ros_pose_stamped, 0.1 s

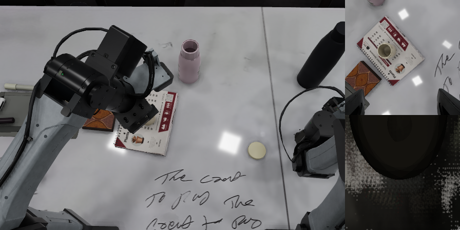R 326 -450 119, 47 -88 -4, -88 -47 0, 80. L 256 120 299, 33 -23 -92, -77 -63 -12, 71. Camera -47 33 900, 42 2 -91, 2 -100 -1
right_pose: {position: {x: 0.3264, y: -0.4504, z: 0.1193}, orientation: {x: 0.618, y: -0.372, z: 0.594, w: 0.354}}
right_gripper: {position: 0.0799}
left_pose: {position: {x: 0.2560, y: 0.1200, z: 0.2987}, orientation: {x: 0.878, y: -0.432, z: 0.203, w: 0.032}}
left_gripper: {position: 0.0708}

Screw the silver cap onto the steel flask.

right_pose: {position: {x: 0.3254, y: -0.4502, z: 0.1178}, orientation: {x: 0.625, y: -0.368, z: 0.588, w: 0.358}}
right_gripper: {position: 0.0982}
left_pose: {position: {x: 0.2560, y: 0.1200, z: 0.2989}, orientation: {x: 0.878, y: -0.432, z: 0.204, w: 0.032}}
left_gripper: {position: 0.0711}
